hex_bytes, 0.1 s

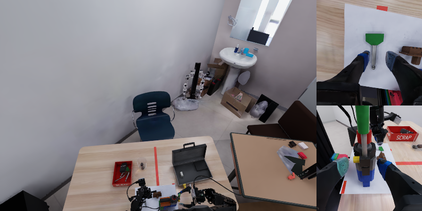R 124 1113 278, -99 14 -7, -7 0 100, 49. L -105 1209 322, -4 98 19, 97 -1 23, 28. Camera 1256, -1 71 70, 100 1 0

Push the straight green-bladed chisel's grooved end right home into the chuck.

800800800800800800775800800800800800800ADE
